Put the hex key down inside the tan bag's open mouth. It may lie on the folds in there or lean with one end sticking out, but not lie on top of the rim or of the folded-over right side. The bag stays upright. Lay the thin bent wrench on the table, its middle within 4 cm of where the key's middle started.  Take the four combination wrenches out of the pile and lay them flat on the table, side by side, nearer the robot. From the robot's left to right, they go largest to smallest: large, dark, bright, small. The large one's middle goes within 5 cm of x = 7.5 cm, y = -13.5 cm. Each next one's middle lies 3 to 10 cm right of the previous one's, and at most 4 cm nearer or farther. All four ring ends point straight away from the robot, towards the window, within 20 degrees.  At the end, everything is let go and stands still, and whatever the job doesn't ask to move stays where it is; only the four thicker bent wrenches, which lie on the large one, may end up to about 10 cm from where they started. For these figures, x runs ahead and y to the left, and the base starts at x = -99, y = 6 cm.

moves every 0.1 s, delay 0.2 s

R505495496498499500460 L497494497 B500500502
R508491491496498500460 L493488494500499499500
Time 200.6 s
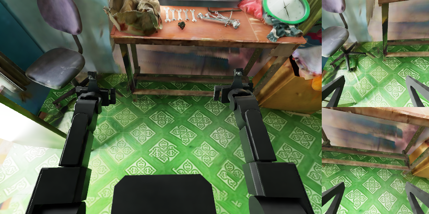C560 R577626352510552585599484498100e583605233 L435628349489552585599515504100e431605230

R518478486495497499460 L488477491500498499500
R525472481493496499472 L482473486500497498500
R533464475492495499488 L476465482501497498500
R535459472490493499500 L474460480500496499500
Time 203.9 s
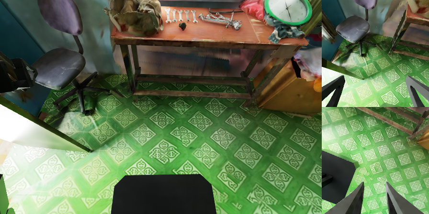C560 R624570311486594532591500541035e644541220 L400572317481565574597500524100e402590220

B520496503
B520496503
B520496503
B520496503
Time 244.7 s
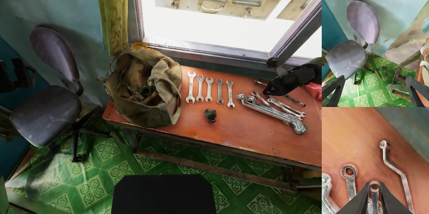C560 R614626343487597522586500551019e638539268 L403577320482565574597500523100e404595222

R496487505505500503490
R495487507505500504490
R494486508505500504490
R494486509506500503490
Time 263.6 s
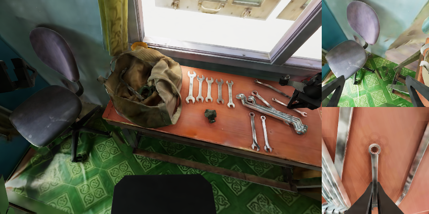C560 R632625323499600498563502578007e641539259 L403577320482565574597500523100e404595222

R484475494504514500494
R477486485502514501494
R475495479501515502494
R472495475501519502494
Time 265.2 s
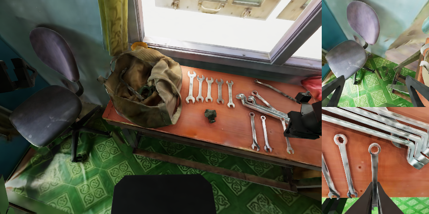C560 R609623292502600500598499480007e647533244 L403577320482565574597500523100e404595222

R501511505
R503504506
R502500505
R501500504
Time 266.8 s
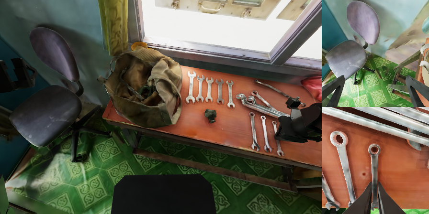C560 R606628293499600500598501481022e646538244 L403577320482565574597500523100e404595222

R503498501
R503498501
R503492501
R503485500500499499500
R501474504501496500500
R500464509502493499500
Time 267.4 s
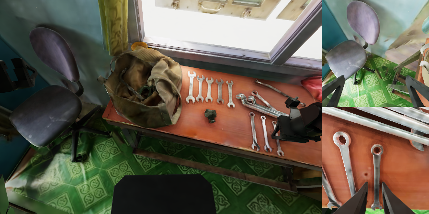C560 R607628292499600499598501480023e646537244 L403577320482565574597500523100e404595222

R499468521503487500500
R497478530502481501500
R504488537501480500500
R506497542501481499500
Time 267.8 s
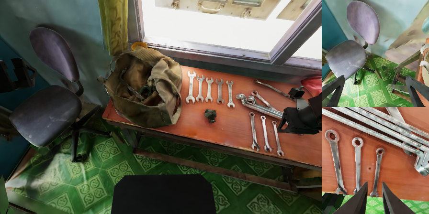C560 R607617299499600500600501499023e646535245 L403577320482565574597500523100e404595222

R507500543501481499500
R507499542500481500500
R510498539501484499500
R509497537501486499500
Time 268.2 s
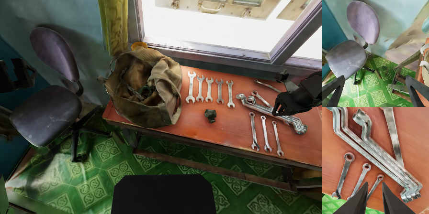C560 R607616315498600500595502532023e644538252 L403577320482565574597500523100e404595222

R508500530500487499500
R507503529501488499500
R506511519500492498500
R505516512500495499500
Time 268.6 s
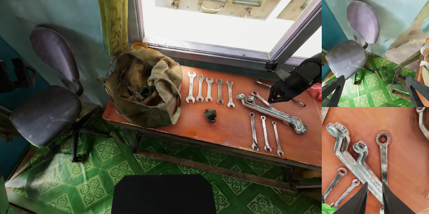C560 R608617328498600501585501552023e640542260 L403577320482565574597500523100e404595222

R502516504500497500500
R504512502
R503506499
R501503498e500495503
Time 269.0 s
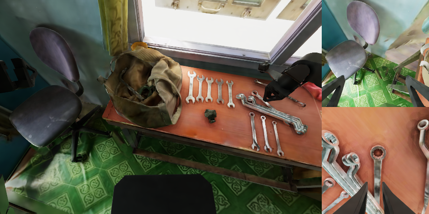C560 R609623332499600502583500555023e638544264 L403577320482565574597500523100e404595222

R500501497e500495502
R501497499
R502493503
R502493503
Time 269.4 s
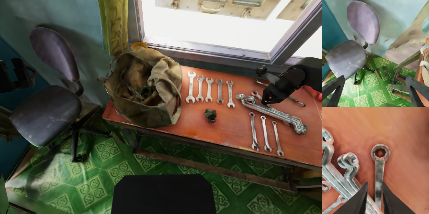C560 R609626330499600499583501556023e638544265 L403577320482565574597500523100e404595222

R500495503
R499497501
R499498500
hold
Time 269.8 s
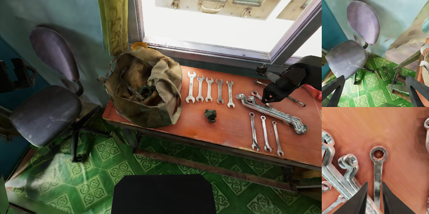C560 R609625331499600500583500556023e638544265 L403577320482565574597500523100e404595222

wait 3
R503501499500501500500
R505503498500503500500
R505507498
R504510497
R503512497
R503514495
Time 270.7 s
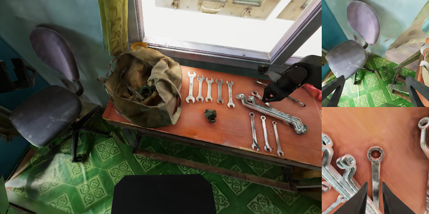C560 R609625332499600502584500554023e638544265 L403577320482565574597500523100e404595222

R503512494
R501510495
R500508496
R500508496
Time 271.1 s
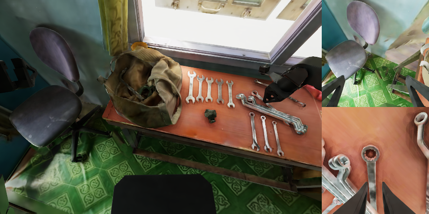C560 R611626332499600502585500553023e638544265 L403577320482565574597500523100e404595222

R499508496
R499508496
R499506497
R500503498
R500501499
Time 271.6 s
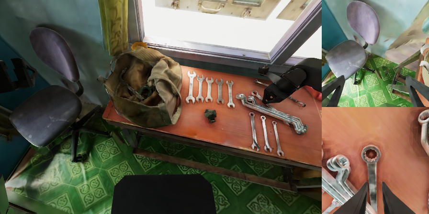C560 R611627331499600501585500553023e638545265 L403577320482565574597500523100e404595222

R500501499
hold
R500501499500500499477
R500501499500500500477
R498500499499500500490
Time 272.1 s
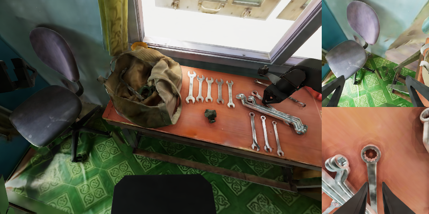C560 R611628331500600501585499553011e637545265 L403577320482565574597500523100e404595222

R499500499500500500490
R498500500500500500490
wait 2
R498499506501500501490
R498497512
R499495516502500501490
R500495517503501502490
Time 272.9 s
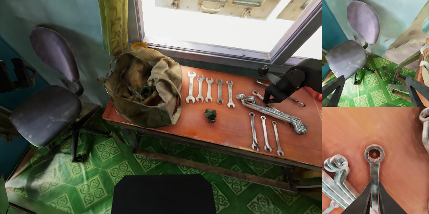C560 R611628332500600501584500554011e637545265 L403577320482565574597500523100e404595223

R501493514504501502490
R502491513505501503490
R502489512506501503490
R503487511507502503490
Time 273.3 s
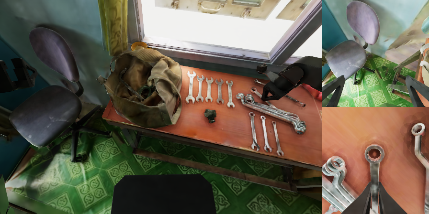C560 R610628335497600504584500555011e636546267 L403577320482565574597500523100e404595222

R504484511508502504490
R504482509508501504490
R504482507507501503490
R503483506507500503490
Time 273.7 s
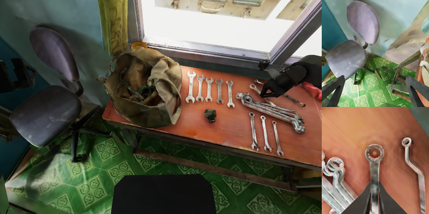C560 R610625338492599512584500553011e637545266 L403577320482565574597500523100e404595222

R502484507507500503490
R503485506506500503490
R502485506505500503490
R503485506505501503490
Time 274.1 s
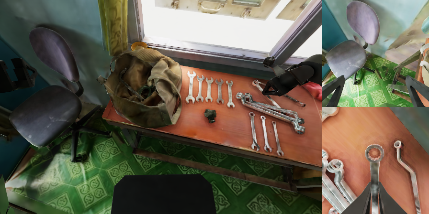C560 R610623340488597519584500554011e639544263 L403577320482565574597500523100e404595222

R503484506507501503490
R503484506508500503490
R503484505507500503490
R503484506506500503490
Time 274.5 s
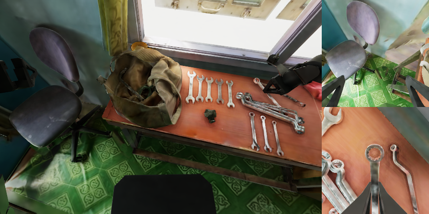C560 R610621341483595525584500554011e640543262 L403577320482565574597500523100e404595222

R503485506506500503490
R503485507506501503490
R503485506506501503490
R503485507506500503490
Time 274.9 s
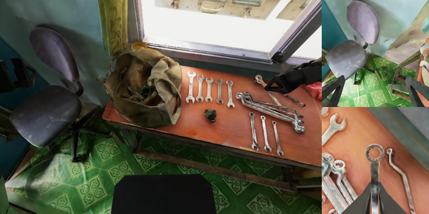C560 R610619342480593531584500554011e641542260 L403577320482565574597500523100e404595222

R503486508505500502490
R504486510506501502490
R505487513506501502490
R506488513504501501490
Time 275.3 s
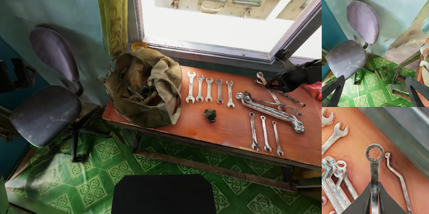C560 R609616344476590536584501554011e641541259 L403577320482565574597500523100e404595222

R507490516503502501490
R506490518503502500490
R503489516503502500490
R503489511
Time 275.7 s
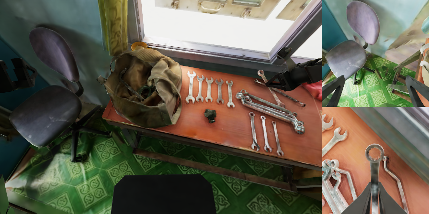C560 R610616347475589538584501554011e641542259 L403577320482565574597500523100e404595222

R505490508
R505490508
R505490507
R505489507
R504491506
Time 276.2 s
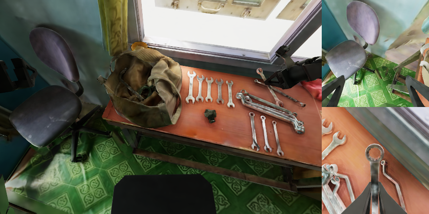C560 R610616348474589538584501554011e640542261 L403577320482565574597500523100e404595222

R503494504
R502498501
hold
hold
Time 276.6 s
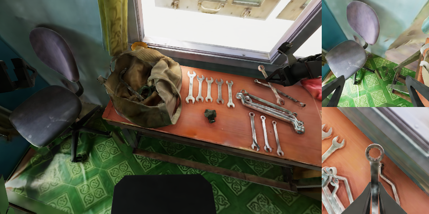C560 R610614349475588540585500553011e640542261 L403577320482565574597500523100e404595222

R498492503498501499490
R497485505495502497490
R488479502494505498490
R478480496493508498490
R466491481493508499490
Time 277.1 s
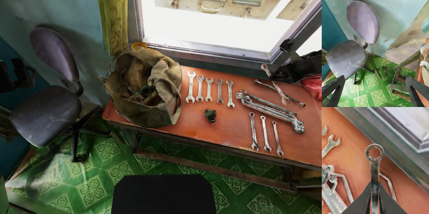C560 R614610350483592535589500545011e640541261 L403577320482565574597500523100e404595222

R462498471494509501490
R456506457492511501490
R457512446489515500490
R452510445489513501490
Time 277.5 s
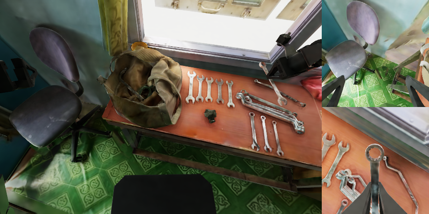C560 R604608342492595529597501524011e640541261 L403577320482565574597500523100e404595222

R450510446489513501490
R454510451490512501490
R453512454491509502490
R462513459492509501490
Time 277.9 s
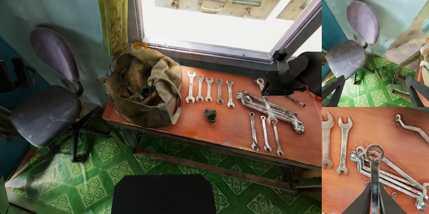C560 R592610324500599516600501495011e639546260 L403577320482565574597500523100e404595222

R467515462492507501490
R475523472493503501490
R482530481496500502490
R492531487497500501490
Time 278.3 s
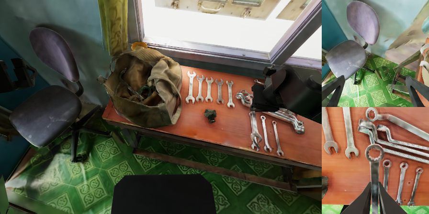C560 R581615312501600507598500480011e635553264 L403577320482565574597500523100e404595222

R497529490496500500490
R500520496
R499516496
R499511494
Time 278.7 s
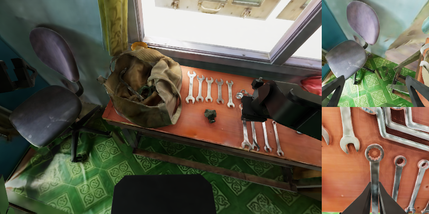C560 R580625310501600506598500480011e633558263 L403577320482565574597500523100e404595222

R498507494
R498504495
R498504495
R498504495
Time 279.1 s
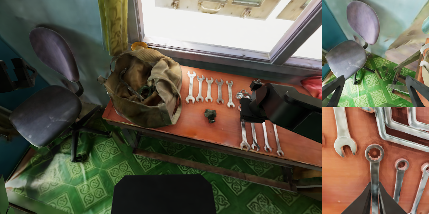C560 R580626309501600506598500480011e633560263 L403577320482565574597500523100e404595222

R498504495
R498503496
R498502498
R499501498
hold
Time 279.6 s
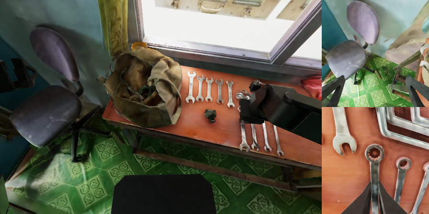C560 R580627308501600505598500480011e633560263 L403577320482565574597500523100e404595222

hold
hold
R500500499500500500516
R500500499500500500516
R500500499500500500513
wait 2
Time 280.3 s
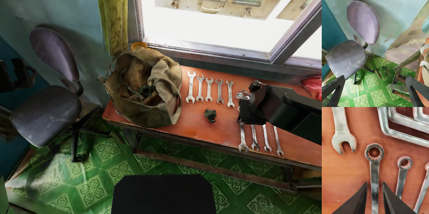C560 R579627308501600504598500480026e633560263 L403577320482565574597500523100e404595222

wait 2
R500493500
R500486501
R500474502
R501463504503499500500
R508459500507499499500
R512460494508498498500
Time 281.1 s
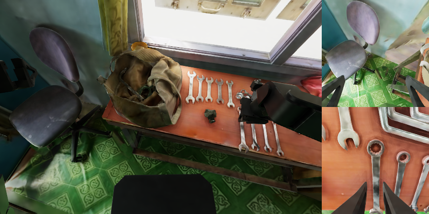C560 R579620308500600503598501479026e634556262 L403577320482565574597500523100e404595222

R518461486510498498500e520467479
R521461486513499498500
R521463483511499497500
R517469482509499498500
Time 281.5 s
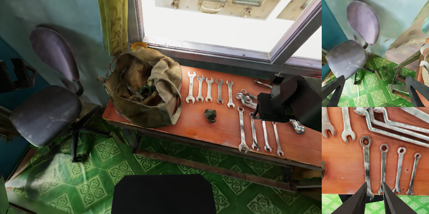C560 R587607304503599516598500480026e641546256 L403577320482565574597500523100e404595222

R512475484507498499500
R513477487507499499500
R509483490506499499500
R507486492504499499500
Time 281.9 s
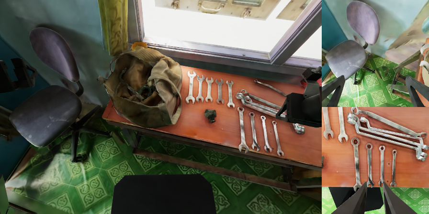C560 R594597298505596527598501479026e646536245 L403577320482565574597500523100e404595222

R501492495
R501494499
R499497500
R499497500
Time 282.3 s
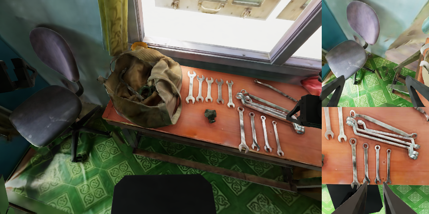C560 R596594296506595530598501479026e648531241 L403577320482565574597500523100e404595222

R499497500
R499497500
R500497500
R500498500
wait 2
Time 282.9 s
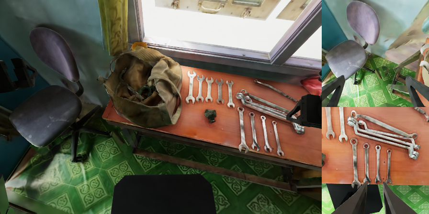C560 R596594296506595530598501480026e648531241 L403577320482565574597500523100e404595222

hold
hold
hold
hold
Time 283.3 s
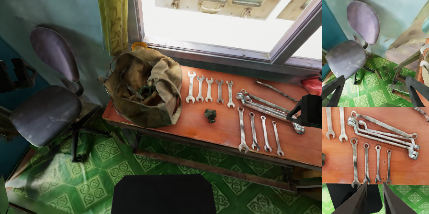C560 R596594296505595530598501480026e648531241 L403577320482565574597500523100e404595222

hold
hold
hold
hold
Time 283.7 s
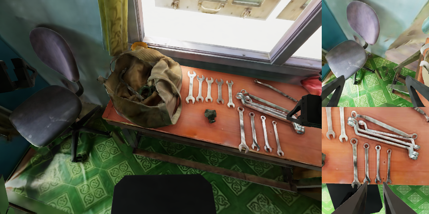C560 R596594296505595530598501480026e648531241 L403577320482565574597500523100e404595222

hold
hold
hold
hold
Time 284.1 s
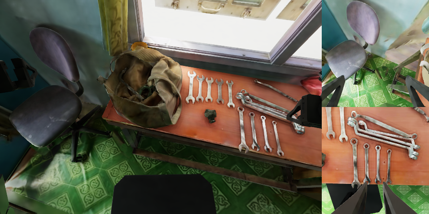C560 R596594296505595530598501480026e648531241 L403577320482565574597500523100e404595222

done
